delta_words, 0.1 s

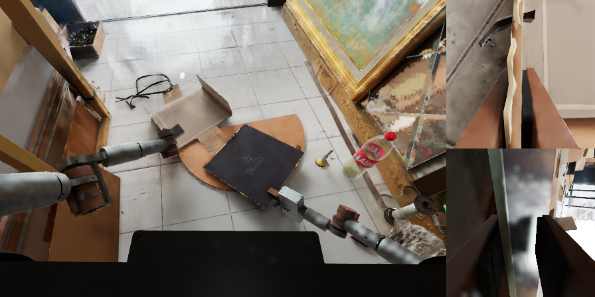R 204 893 323, -64 42 64, -29 -91 30, 18. L -274 872 590, -20 86 47, 77 -16 62, 2. Base. Camera 960, -1 85 53, 100 1 0

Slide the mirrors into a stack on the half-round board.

R right 1 up 1 away 3 tipaway 0 close 18 L left 12 away 2 tipaway 0 close 2 B500500500
